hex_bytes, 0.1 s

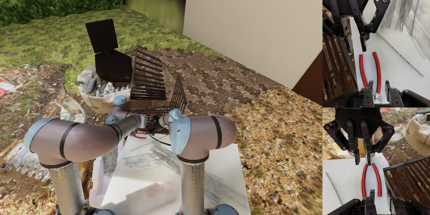R -98 924 680, -62 77 16, 25 0 97, 26. L -199 919 662, 16 98 -6, -34 0 -94, 26. Camera 974, 0 71 71, 100 1 0

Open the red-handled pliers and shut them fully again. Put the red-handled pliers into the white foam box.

800800800800800800B28800800800800800800B3C
